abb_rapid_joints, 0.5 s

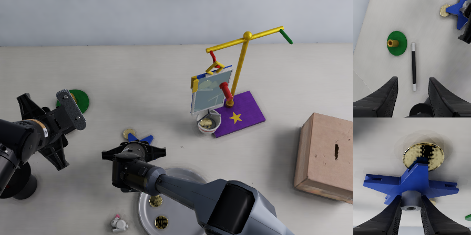R joints 57 140 -105 -40 49 -97, 345 124 28, 57 4 -82, -7 100 0, 24. L joints -11 72 -55 12 50 44, 304 277 228, 50 8 -86, -74 -48 -48, 38. Camera 2 -2 862, 47 2 -88, 2 -100 -1
T_ROB_R: MoveAbsJ [57.1,140.4,-105.5,-40.5,48.8,-97.0], vmax, fine, tool0;
T_ROB_R: g_MoveTo 23.9;
T_ROB_L: MoveAbsJ [-11.1,72.2,-54.8,11.9,49.9,44.0], vmax, fine, tool0;
T_ROB_L: g_MoveTo 38.1;

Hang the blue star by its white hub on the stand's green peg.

T_ROB_R: MoveAbsJ [53.5,125.2,-94.7,-37.3,40.6,-92.0], vmax, fine, tool0;
T_ROB_R: g_MoveTo 11.6;
T_ROB_L: g_MoveTo 38.6;
